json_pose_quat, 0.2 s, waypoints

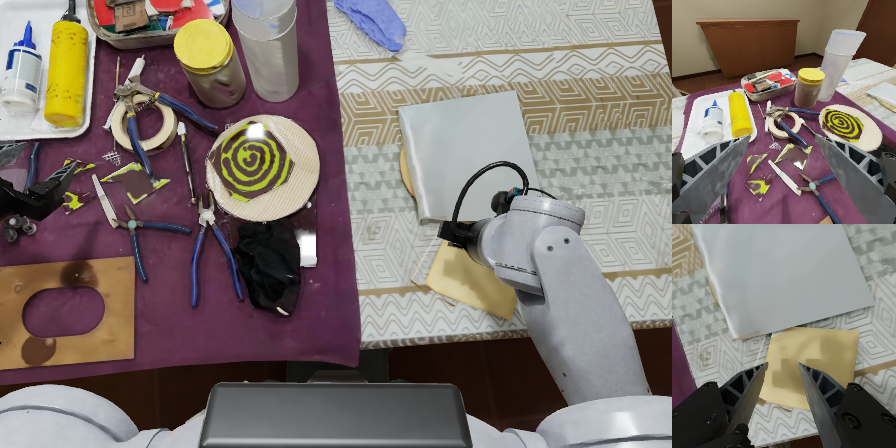R 262 -211 58, 20 3 -98, -26 -96 -8, 36. L 351 403 183, 75 -30 -59, -36 -93 1, 78. Camera 102 1 845, 24 0 -97, 0 -100 0
{"right": {"position": [0.262, -0.211, 0.058], "rotation": [0.027, -0.986, 0.135, -0.098], "gripper": 0.036}, "left": {"position": [0.351, 0.403, 0.183], "rotation": [0.088, 0.878, -0.161, 0.442], "gripper": 0.078}}

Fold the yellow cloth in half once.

{"right": {"position": [0.264, -0.197, 0.054], "rotation": [0.013, -0.987, 0.147, -0.062]}}
